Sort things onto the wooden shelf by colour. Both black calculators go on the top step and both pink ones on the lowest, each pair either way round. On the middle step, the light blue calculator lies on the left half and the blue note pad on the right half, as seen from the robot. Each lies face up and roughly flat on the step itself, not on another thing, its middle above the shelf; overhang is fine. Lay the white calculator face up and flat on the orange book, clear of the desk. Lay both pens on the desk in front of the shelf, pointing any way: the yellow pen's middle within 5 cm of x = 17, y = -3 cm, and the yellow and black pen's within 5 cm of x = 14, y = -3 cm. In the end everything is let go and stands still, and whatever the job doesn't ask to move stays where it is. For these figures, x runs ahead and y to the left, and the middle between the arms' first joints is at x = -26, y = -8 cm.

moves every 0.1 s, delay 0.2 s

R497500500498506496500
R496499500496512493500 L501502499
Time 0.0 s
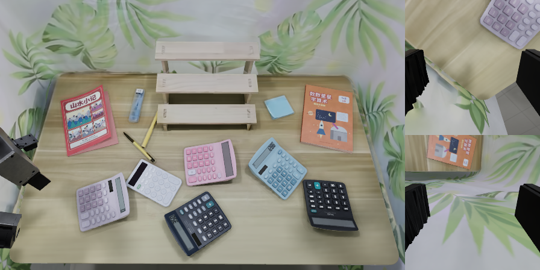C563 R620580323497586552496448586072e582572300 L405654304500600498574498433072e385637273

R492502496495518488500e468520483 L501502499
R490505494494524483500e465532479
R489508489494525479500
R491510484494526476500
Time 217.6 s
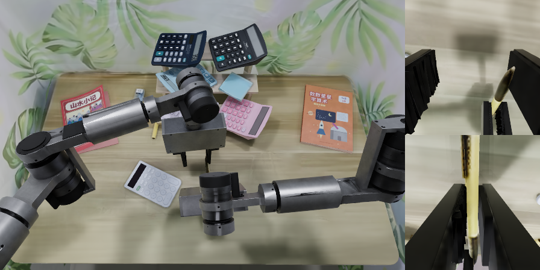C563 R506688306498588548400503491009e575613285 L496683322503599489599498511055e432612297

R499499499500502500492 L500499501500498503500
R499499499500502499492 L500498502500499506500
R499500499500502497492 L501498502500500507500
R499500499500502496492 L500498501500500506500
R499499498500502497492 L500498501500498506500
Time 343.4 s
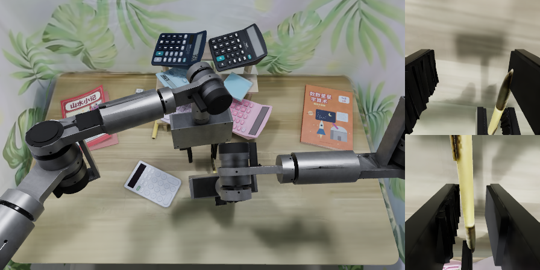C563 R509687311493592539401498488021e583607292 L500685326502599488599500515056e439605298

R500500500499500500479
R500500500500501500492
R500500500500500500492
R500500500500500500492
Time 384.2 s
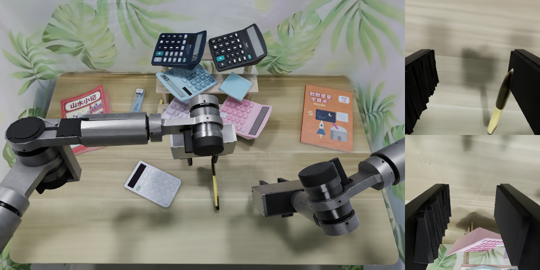C563 R544674302493589546401500486036e607592304 L500681322500600509599499510056e431605300

R503500500
R503500500 L500500499501501500500
R502500500e499492501
Re498492501
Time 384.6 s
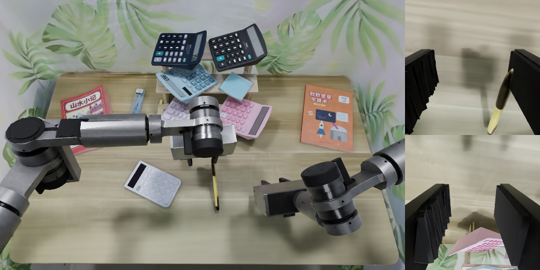C563 R545674303493589546401500486036e608592304 L500681322500600510600499510056e431605300

hold
hold
hold
hold
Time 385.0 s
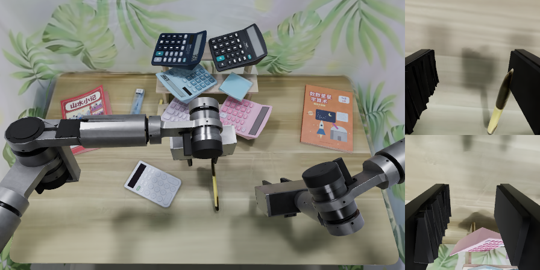C563 R545674302493589546401500486036e608590305 L500681322500599510600499509056e431605300

L500502500
L500502500
L500502500
hold
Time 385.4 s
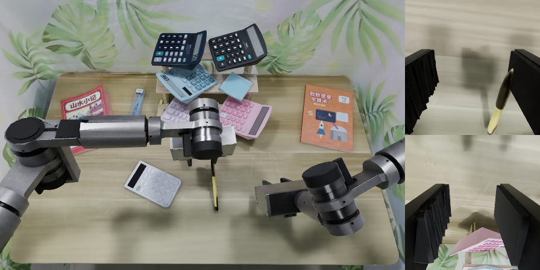C563 R545674302493589546401500486036e608590305 L500681322500599510600499509056e431605300

L500502500
L500502500
L500502500
L500502500
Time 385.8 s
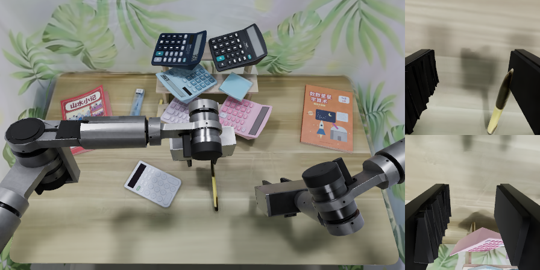C563 R545674302493589546401500486036e608590305 L500682322500599510600499509056e431605299

L500502500
L500502500
hold
L500502500
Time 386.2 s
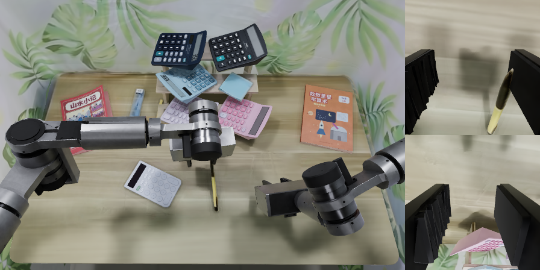C563 R545674302493589546401500486036e608590305 L500683322500599510600499510056e431606299

L500502500
L500500500
hold
hold
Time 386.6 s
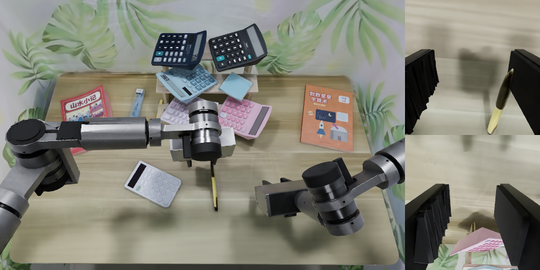C563 R545674303493589546401500486036e608590305 L500683322500599510600499509056e431606299

hold
L500502500
L500504500
L500505500
L499505500
L499505501
L497509500
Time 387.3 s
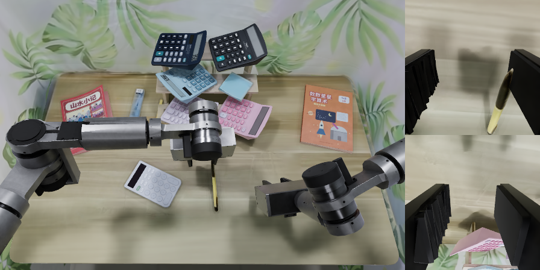C563 R545674303493589546401500486036e608590305 L500683322500599510600499508055e431606299

L498506500
L499507500
L499507501
L499507501
L499508500
L499508500
L499508501
L498509501
L498509501
L499509501
L499509501
L499509501
L499510501
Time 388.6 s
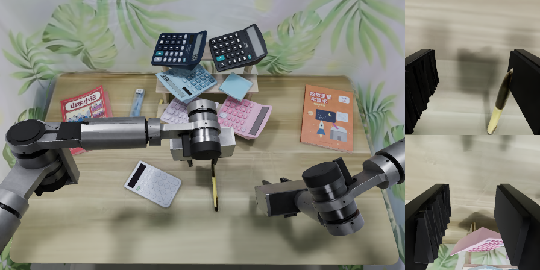C563 R545674303493589546401500486036e608590305 L500684323501600510600498507055e430606299

L499510502
L499510502
L498511501
L499511502
L499511502
L499511502
L495527501e503513495
L497510499
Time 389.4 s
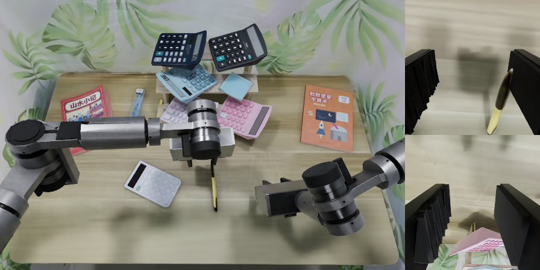C563 R545674303493589546401500486036e608590305 L500684324501599510600498508055e430606299

L501502500
L500502499
L499502499
L499502500
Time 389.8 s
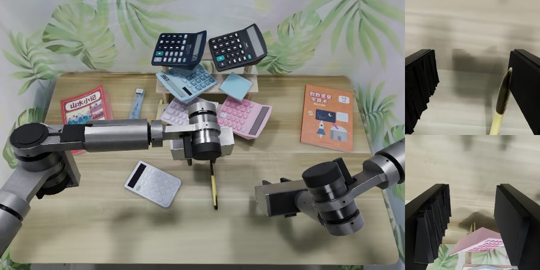C563 R545674303493589546401500486036e608590305 L500687325500599511600499509055e431608299

L499503500
L499503499
L499502499
L499502499
L499503500
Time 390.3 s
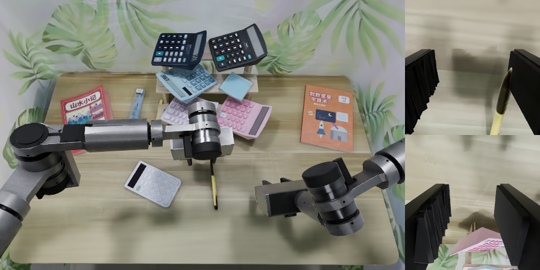C563 R545674303493589546401500486036e608590305 L500687325500599511600499509055e431608299

L499503500
L499502499
L499503499
L499503500
L499503500
L499503499
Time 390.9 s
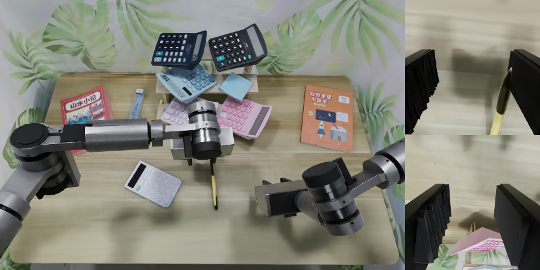C563 R545674303493589546401500486036e608590305 L500687325501599511600499508055e431608299

L498503500
L498503500
L499504499
L498504500
L498504500
L499504500
L499504500
L498504500
L498504500
L499504500
L500500500500500500500
hold
L499500500
L499499500
L499499500
L499499500
L499499500
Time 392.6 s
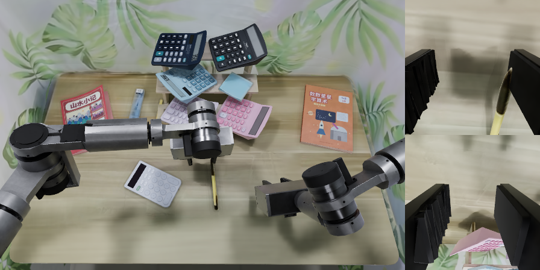C563 R545674303493589546401500486036e608590305 L500687325501599510600498508055e431608299

L499498500
hold
hold
hold
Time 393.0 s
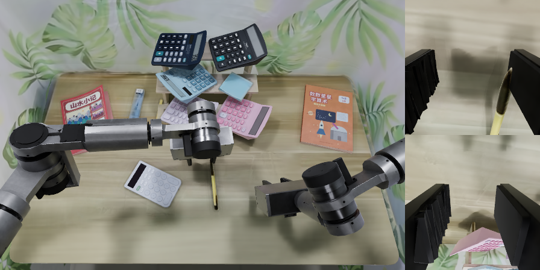C563 R545674303493589546401500486036e608590305 L500687325500599510600499509055e431608299

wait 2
L500502500
L501503500
L502503500
L501503500
L499503500
L499504500
L499503500
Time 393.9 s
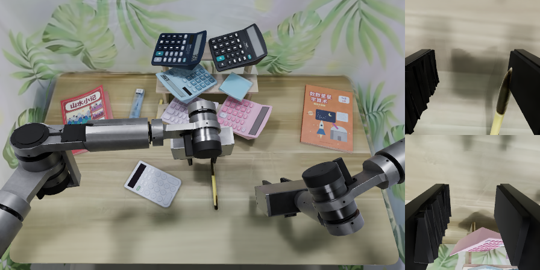C563 R545674303493589546401500486036e608590305 L500687325501599510600498508055e431608299

L499503500
L498504500
L498505500
L499504500
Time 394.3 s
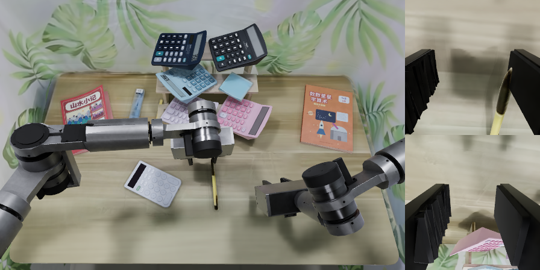C563 R545674303493589546401500486036e608590305 L500687325501599510600498507055e431608299

L498505500
L498506500
L499506500
L499507500
L498507500
L499507500
L499507500
L498507500
L498507500501499500500
L499507501
L499507500501499501500
L499507500
L497524501502498503500e505512494
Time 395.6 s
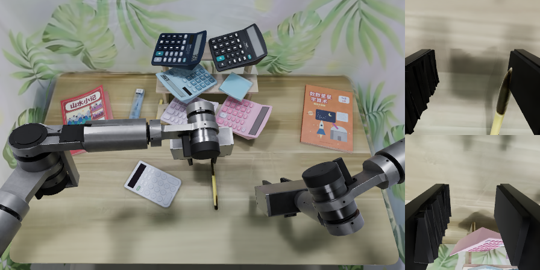C563 R545674303493589546401500486036e608590305 L500686325502599511600498507055e430608299

L500500500500500500500
L500500500500500500500
L502498496
hold
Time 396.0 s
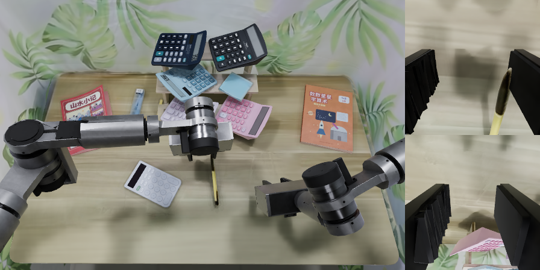C563 R545674303493589546401500486036e608590305 L500685327502599513600496509055e430606299

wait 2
L500501500
L500502500
L500502500
hold
L500502500
L500502500
L500502500
L500503500
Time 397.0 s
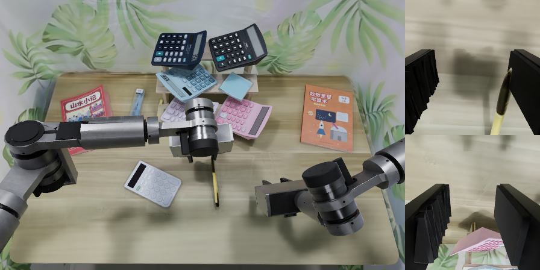C563 R545674303493589546401500486036e608590305 L500685326503599512600496508055e430607299

L500503500
L500502500
hold
L500502500
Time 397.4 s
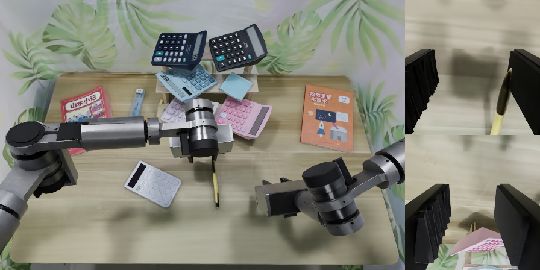C563 R545674303493589546401500486036e608590305 L501686326503599512600496509055e430607299

L500503500
L500503500
L500503500
L500503500
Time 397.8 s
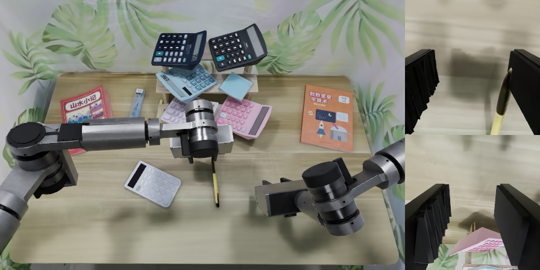C563 R545674303493589546401500486036e608590305 L501687326503599512600496509055e430607299

L500502500
L500500500
hold
L500500500
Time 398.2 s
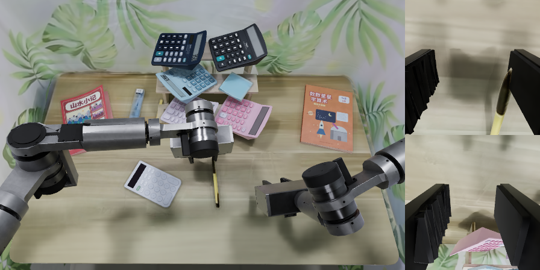C563 R545674303493589546401500486036e608590305 L501687327504599512600495508055e430608299

L500499500
hold
L500501501
L500503500
L501502500
L501502501
L501503500
L500503500
L499504500
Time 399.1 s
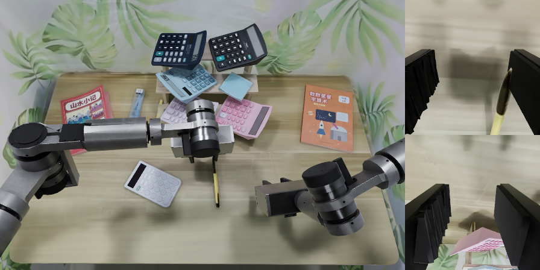C563 R545674303493589546401500486036e608590305 L501687327504599512600496507055e430608299

L499504500
L499503500
L499504500
L499505500
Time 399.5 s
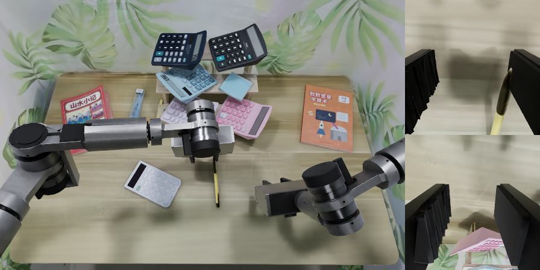C563 R545674303493589546401500486036e608590305 L502687327504599512600495505055e430608299

L499504500
L498505500
L498505501
L499504501
L499504500
L499504500501498500500
L498504500
L498505500
L499505501501498500500
L499504501
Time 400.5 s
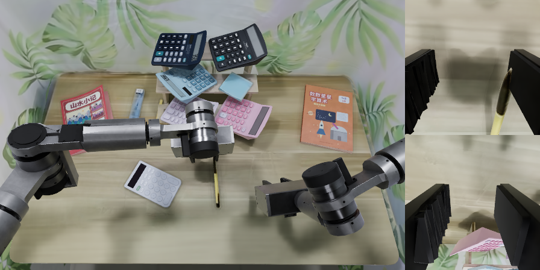C563 R545674303493589546401500486036e608590305 L502687327505599512600495505055e430608299

L498505500501498501500
L498505501
L499506501
L499506501501498500500
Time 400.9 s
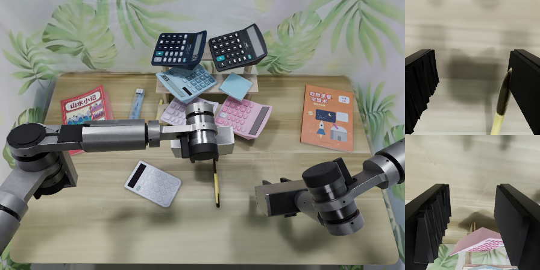C563 R545674303493589546401500486036e608590305 L502687327505599514600495505055e430608299

L499506501
L499506501
L499507501501498500500
L498507501
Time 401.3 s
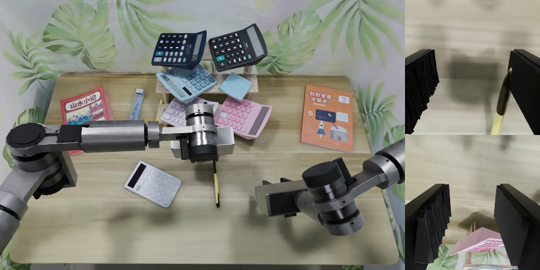C563 R545674303493589546401500486036e608590305 L502687327505599514600495505055e430608299

L498507501501498501500
L499507501
L499508501502498500500
L498508502
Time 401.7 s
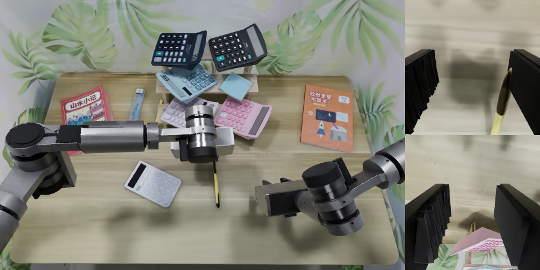C563 R545674303493589546401500486036e608590305 L502686327504599515600495506055e429608299

L499509502
L499510502
L499510502
L499509502501498501500
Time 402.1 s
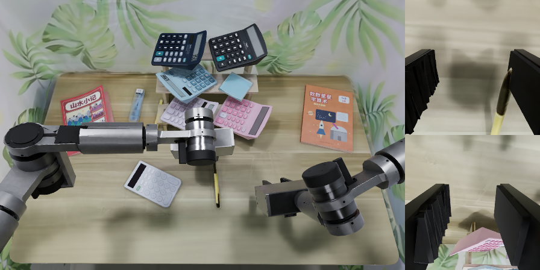C563 R545674303493589546401500486036e608590305 L502686326505598517600494505055e429608299

L499510502
L499510502502499500500
L499510502
L499511502
L499512502
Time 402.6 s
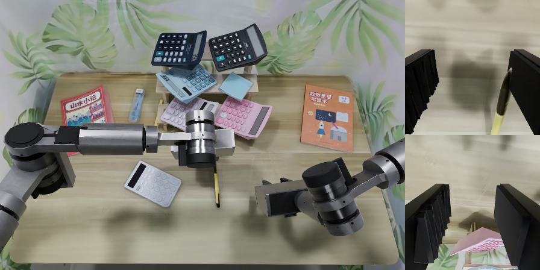C563 R545674303493589546401500486036e608590305 L502686326505598518600494505055e429608299

L499512502
L499512502501498500500
L499512502
L499512502501498501500
L499512502
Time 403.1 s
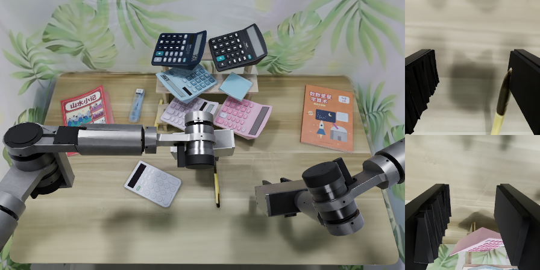C563 R545674303493589546401500486036e608590305 L502685326505598519600494505055e428608299

L500513503502499500500
L500513503
L499514502
L499514503
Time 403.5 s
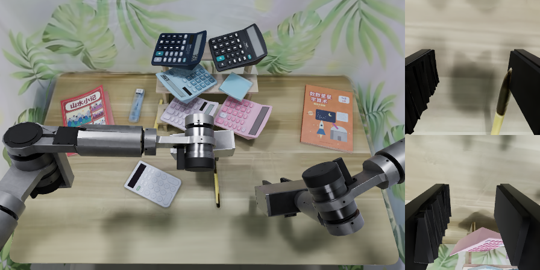C563 R545674303493589546401500486036e608590305 L502685326505598521600494505055e428608299

L499514503
L500514503
L500514503
L499514503
L500500500500500500500
hold
L498501501
L498500500
L499499500
L499499500
L499499500
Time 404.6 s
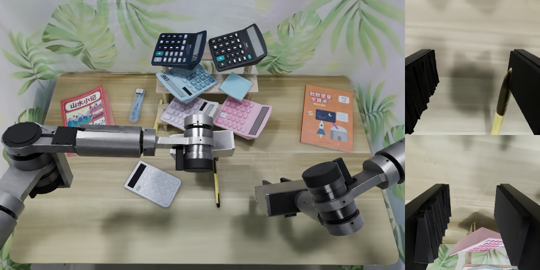C563 R545674303493589546401500486036e608590305 L502685326505598521600494506055e428608299

L499499500
hold
hold
hold
